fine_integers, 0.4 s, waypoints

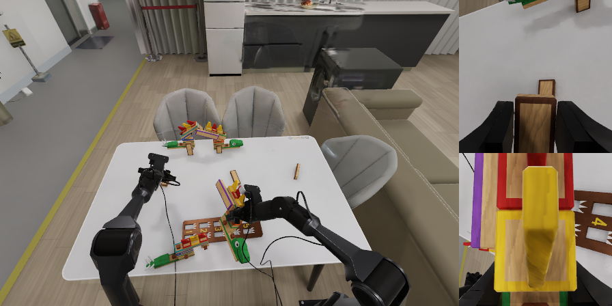R 276 -14 209, 24 62 -75, 24 -78 -57, 31. L 532 310 164, 71 14 -69, -12 -94 -32, 31. Camera -68 23 907, 69 -3 -72, -5 -100 0
27587,-1418,20883,-24491,-1974,-4074,3121,53163,30961,16396,-26540,3454,-10922,3071

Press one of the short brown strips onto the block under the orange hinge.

27588,-1419,20884,-24485,-1957,-4097,1,51417,25692,25447,-24044,5904,-17135,12
